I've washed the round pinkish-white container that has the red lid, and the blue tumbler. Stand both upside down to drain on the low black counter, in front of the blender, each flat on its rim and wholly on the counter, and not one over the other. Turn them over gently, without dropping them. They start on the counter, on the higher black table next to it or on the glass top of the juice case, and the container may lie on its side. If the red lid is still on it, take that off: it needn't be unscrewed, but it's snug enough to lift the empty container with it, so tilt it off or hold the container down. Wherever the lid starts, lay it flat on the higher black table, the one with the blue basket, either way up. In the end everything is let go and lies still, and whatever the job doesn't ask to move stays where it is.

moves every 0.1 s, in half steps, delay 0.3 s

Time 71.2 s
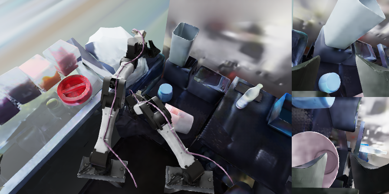C559 R532752394572529564521404520059 L520695454568514572566447447073

R498528525476520614500 L422384454511460515506
R482514523478520617500 L412388445515448524507
R473498523479522619500 L413422442515440533500
R471490524481520620500 L425502439508436542506
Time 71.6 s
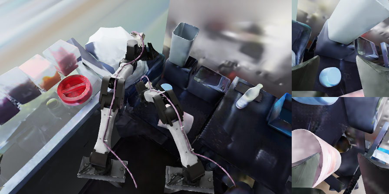C559 R543751398562562548554422532079 L516698450563521575571447455077

R469486523481518620500 L438568435499436551500
R468484516483514619500 L458616420491440559500
R470482516486512616500 L462626410491442563500
R476492506488510615500 L463622396496448570500
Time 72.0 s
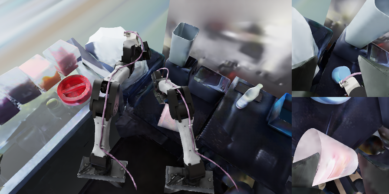C559 R548755399531591529587460530079 L503690441535526590589462476084

R482502499489508617500 L466616388499452572500
R491524484489508617500 L471626371498460575500
R499536472489508617500 L475646356493466578500
R508538464492512615500 L473658337489474577500
